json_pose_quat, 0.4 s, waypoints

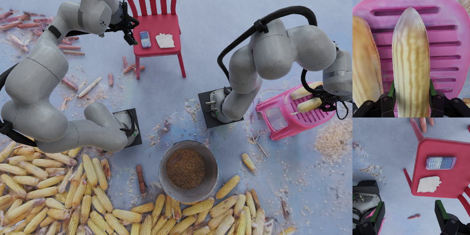R -401 -111 510, 0 26 -97, -100 0 0, 84. L 101 743 346, 2 -2 -100, 99 15 2, 53. Camera 220 -47 1388, -20 5 -98, 23 97 0
{"right": {"position": [-0.401, -0.111, 0.510], "rotation": [0.094, -0.703, 0.699, 0.091], "gripper": 0.084}, "left": {"position": [0.101, 0.743, 0.346], "rotation": [0.016, 0.651, 0.759, 0.000], "gripper": 0.053}}

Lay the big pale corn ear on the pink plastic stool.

{"right": {"position": [-0.400, -0.111, 0.510], "rotation": [0.092, -0.701, 0.701, 0.092]}, "left": {"position": [0.095, 0.752, 0.333], "rotation": [0.002, 0.653, 0.758, -0.002], "gripper": 0.012}}
